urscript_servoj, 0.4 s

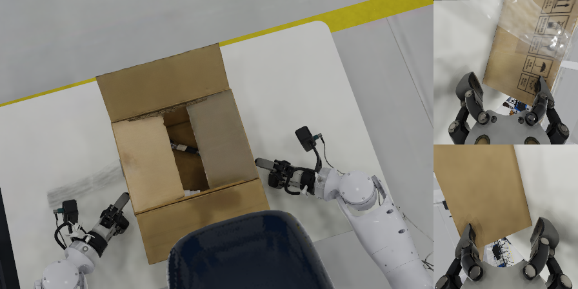R joints -74 -67 83 -88 5 2 47, 404 -153 78, 55 73 -41, -25 -32 -91, 109. L joints 75 -63 -88 -89 -4 5 -46, 416 204 78, 60 -66 -45, 29 -34 89, 108. Camera 233 21 1309, 21 -6 -98, -29 -96 0
servoj([-1.2840, -1.1772, 1.4470, -1.5276, 0.0872, 0.0392, 0.8177]) # right
rq_move(0) # right
servoj([1.3072, -1.1030, -1.5408, -1.5503, -0.0686, 0.0793, -0.8111]) # left
rq_move(1) # left

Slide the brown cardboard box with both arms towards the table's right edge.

servoj([-1.3850, -1.0819, 1.5532, -1.5308, 0.1706, -0.0495, 0.9027]) # right
servoj([1.3791, -1.1888, -1.4509, -1.6795, 0.0076, 0.1321, -0.7234]) # left
rq_move(0) # left
